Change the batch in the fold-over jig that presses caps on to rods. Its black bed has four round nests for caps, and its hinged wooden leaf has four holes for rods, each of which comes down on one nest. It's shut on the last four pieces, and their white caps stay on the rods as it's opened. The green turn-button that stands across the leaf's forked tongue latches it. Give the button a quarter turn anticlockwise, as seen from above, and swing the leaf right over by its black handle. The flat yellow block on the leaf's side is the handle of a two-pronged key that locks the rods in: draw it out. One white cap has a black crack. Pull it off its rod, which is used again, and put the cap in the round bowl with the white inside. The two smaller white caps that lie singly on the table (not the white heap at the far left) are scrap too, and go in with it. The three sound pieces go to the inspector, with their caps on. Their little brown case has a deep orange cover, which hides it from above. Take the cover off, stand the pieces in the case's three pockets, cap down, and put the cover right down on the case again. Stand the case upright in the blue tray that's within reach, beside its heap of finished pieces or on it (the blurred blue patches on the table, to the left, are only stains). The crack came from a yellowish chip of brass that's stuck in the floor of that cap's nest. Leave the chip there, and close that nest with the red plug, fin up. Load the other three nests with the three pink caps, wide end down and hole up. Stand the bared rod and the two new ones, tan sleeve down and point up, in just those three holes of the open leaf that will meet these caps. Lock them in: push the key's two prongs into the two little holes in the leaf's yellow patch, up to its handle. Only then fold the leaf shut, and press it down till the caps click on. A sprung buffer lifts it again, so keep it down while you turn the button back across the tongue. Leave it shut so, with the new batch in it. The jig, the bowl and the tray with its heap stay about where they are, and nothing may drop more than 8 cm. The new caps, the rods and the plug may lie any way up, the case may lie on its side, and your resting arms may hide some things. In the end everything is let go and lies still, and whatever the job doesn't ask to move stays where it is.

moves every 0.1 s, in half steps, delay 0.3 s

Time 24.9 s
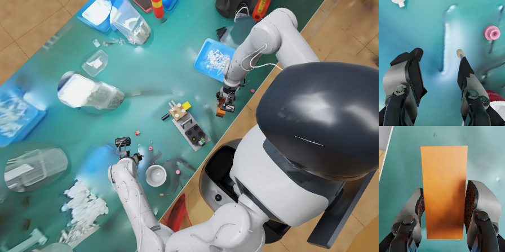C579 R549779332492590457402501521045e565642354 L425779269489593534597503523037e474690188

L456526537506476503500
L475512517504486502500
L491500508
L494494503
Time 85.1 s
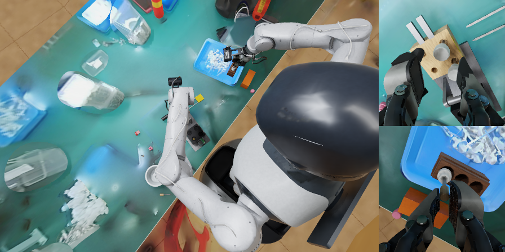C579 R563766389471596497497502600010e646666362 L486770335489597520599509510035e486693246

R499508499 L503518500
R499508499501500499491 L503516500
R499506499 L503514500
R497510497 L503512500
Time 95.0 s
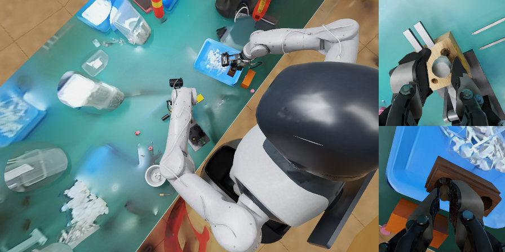C579 R564779389473596498497501600010e639669365 L485777336484597518598515510022e489692250

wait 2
L499500501
L499498501
L497498500
hold
L500498500
hold
L501498501
hold
L499498501
hold
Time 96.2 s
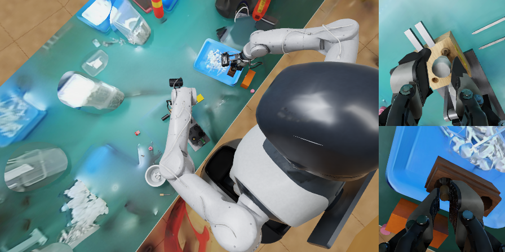C579 R564779389473596498497501600010e639669365 L485776336484597518598515510022e488692249

L499496501
L500496500
hold
L501498499
L500498500
L501498501
L500498500
L500498500
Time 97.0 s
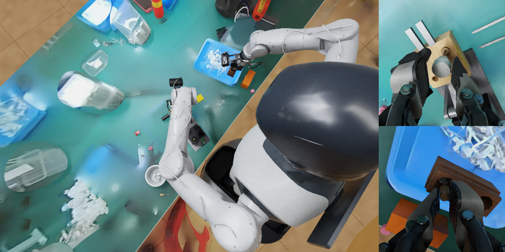C579 R564779389473596498497501600010e639669365 L485776336484597518598515510022e488692249

Le496490504
Le496490504
hold
hold
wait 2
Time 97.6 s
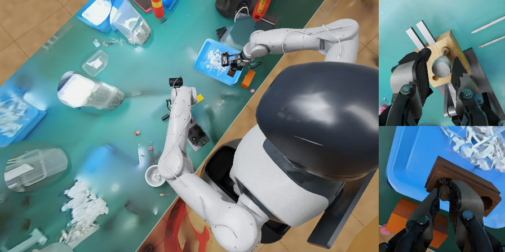C579 R564779389473596498497501600010e639669365 L485775337484597518598515510022e487690250

R500500500500500500514 L500498500
R500500500500500500510 L500494500
R500494500500500500507 L500486500
R500488500 L500480500
R496464496500496508500 L500470500506502500490
R489442491499492514500 L500464500513504499490
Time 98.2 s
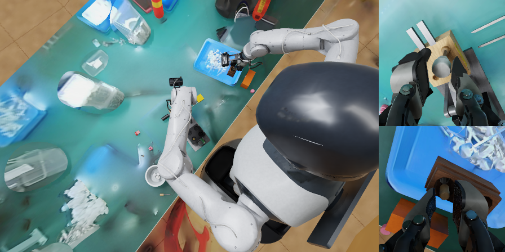C579 R564779389473596498497501600019e640669365 L485774337484597519598515510022e487690249

R475420482499484528500 L497456497526510498490
R462406470497478541500 L497452494537514499490
R451412455495476545500 L498452480545518497490
R443424443493476546500 L501452475550522495490
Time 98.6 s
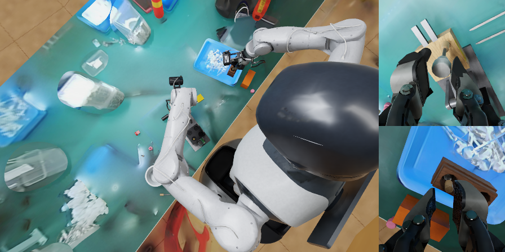C579 R561769386463593494489502599019e645667362 L485766337485594529599514507022e481689241

R433436429489474548508 L497454464550522493490
R429444424486472547508 L499456460550524490490
R426456416482470546505 L497462455550522490490
R423464416478470544500 L495468453549520488490
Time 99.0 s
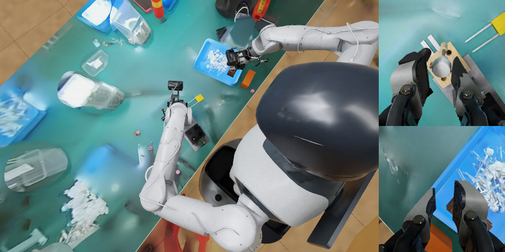C579 R550753376438577482472500596021e651664359 L485756335493580559599511498022e473691222

R421472413477470543500 L497472449548520484490
R419476411475470541500 L493472447546522482490
R422480408473470538500e421564523 L491476446546522482490
R422484411471470537500e413576514 L491476449545520481490e522520464
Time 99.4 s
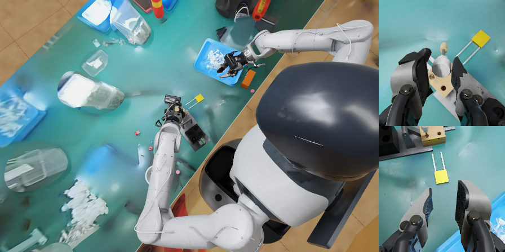C579 R534741359422547459453499588027e646667362 L486746329512551585598506483022e472691199

R421486410467472538500 L498480450543520479490e522528486
R417490405466470537500 L502480455542520478490
R424492413469474531500 L513484469539522478490
R432494422473476527500 L519488483539520478490
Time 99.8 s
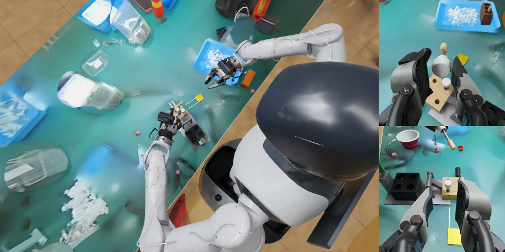C579 R519734341424513436435498576027e629679366 L486738319533515593594502466022e474693189

R456498448482484516500 L521496497529516482490
R470502470490492507500 L520504504519512485490
R489500491496498504500 L510502505509506492490
R497502497 L504504504
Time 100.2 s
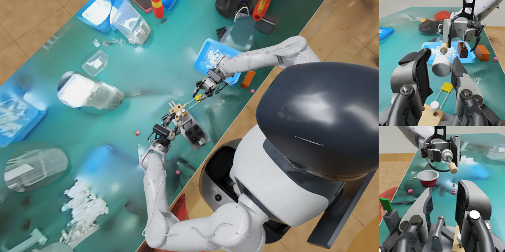C579 R505731324438481424423497563027e607693363 L490732313548478585587500451021e478699195

R500502500
hold
hold
hold
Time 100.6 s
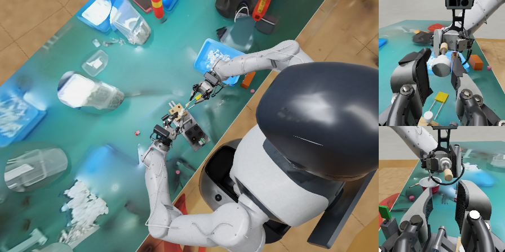C579 R504732323439479423422497562027e603695362 L492732314549473583586499449021e479702200

R497496500500498500500
R494494497
R488490492500494500500
R481486488500492500500
R477488483500492500500
R478492479
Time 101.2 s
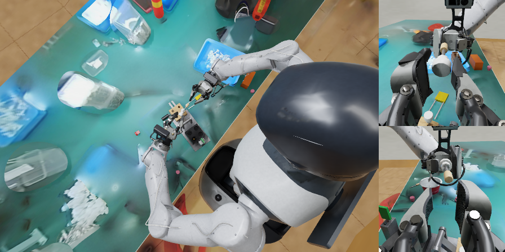C579 R503731323441479423421497561027e602695361 L492732314549473583586499449021e479702200

R483498481
R489498485e482492501
R495498491e486490502
R500500494
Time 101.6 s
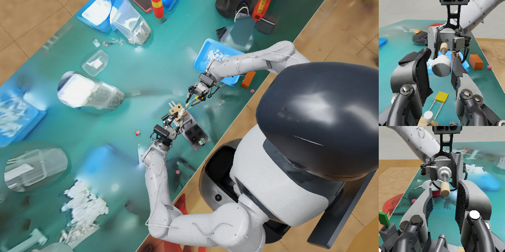C579 R499730320444479420419498558027e597695361 L492732314549473583586499449021e479702200

R500498497500498500474
R500498500500498500474
R500498500500500500486
R500500500500500500491
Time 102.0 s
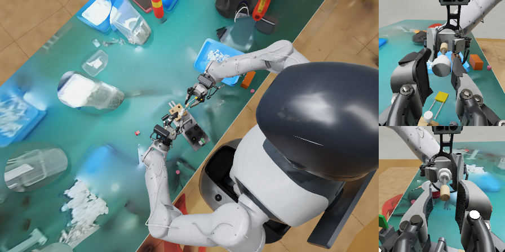C579 R498730318444479420419498558021e596694361 L492732314549473583586499449021e479702200

R500500500500500500491
R500500500500500500491
R500500500500502500491
R500500497500504500491
R502500496499506501491
R502500496499506501491
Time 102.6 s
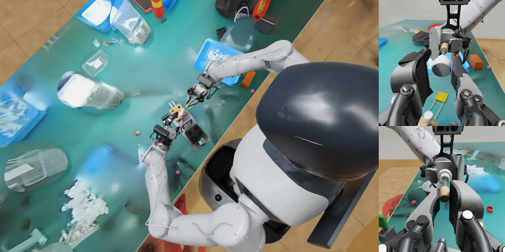C579 R498729318444479420418498558010e596694361 L491732314549473583586499449021e479702200

R499498496
R499498496
hold
Re496492504
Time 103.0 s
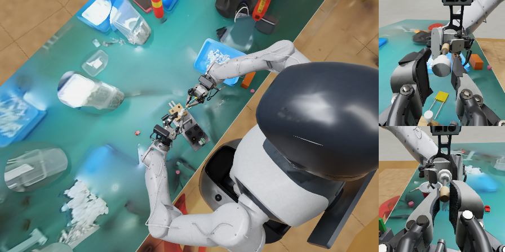C579 R498730318441478422421497561010e597695361 L491732314549473583586499449021e479702200

Re496492504
hold
hold
hold
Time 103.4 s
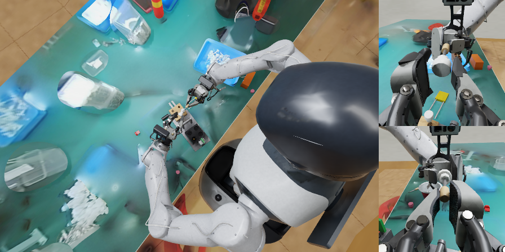C579 R498730317441478423421498561010e597694361 L491732314549473583586499449021e479702200

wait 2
L500498500500500500516
L500498500500500500516
L500500500500500500511
hold
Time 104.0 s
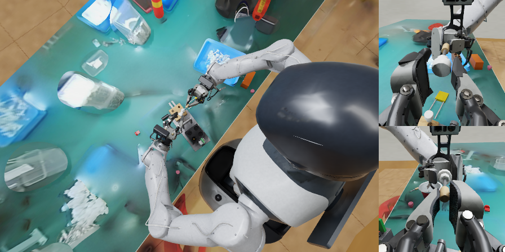C579 R498730317441478422421497561010e597694362 L491732314549473583586499449023e479702200

hold
L496502498
L496502498
R503502506 L492502494
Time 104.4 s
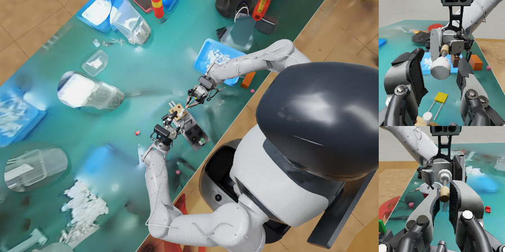C579 R498729317441478422421497561010e597694362 L492732314549473583586499449035e479702200

R505502509 L488502489
R511502515501502499491 L484506485493498504500
R515502519 L481510482485498508500
R531504537510502491491 L482518492472498517500
R544506552516504485491 L487524506463496525500
R563504578525510480491 L497522524459496529500
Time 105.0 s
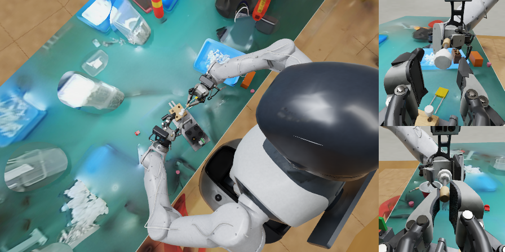C579 R499730319441478423421497561010e599693363 L490733311549478584586498449035e478700198

R575508589532512473491 L507526537455496530500
R584508599537514469491 L514522542455496530500
R587508602536514468491 L515522538456498529500
R591512604534514466491 L517528536455498528500
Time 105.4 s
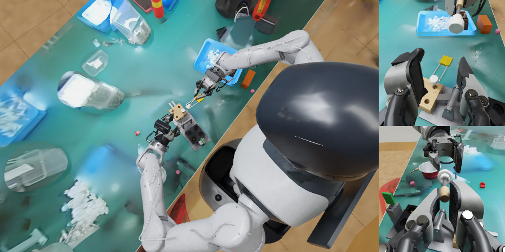C579 R509732329436498423423499564010e611685367 L488742314547513587588499453035e475694192

R590514602534514466491 L516530539453498526500
R586514598533512468491 L518532538453498526500
R580514595531512469491 L515534535453498529500
R580522595531512466491 L514538530452498527500
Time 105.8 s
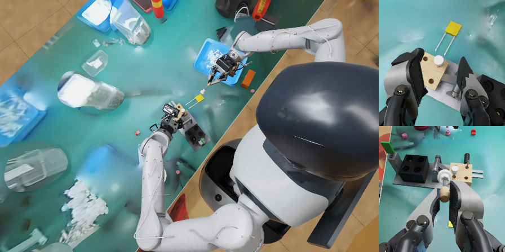C579 R526737349434534433429500570010e630672368 L490751320537552577590501456035e471690198

R583526595532512463491 L513540529451498526500
R585532593532514463491 L507544523452498525500e527504616
R583536592529514463491 L508544520454498523500e538504614
R574548581526512463491 L505534514465498518500
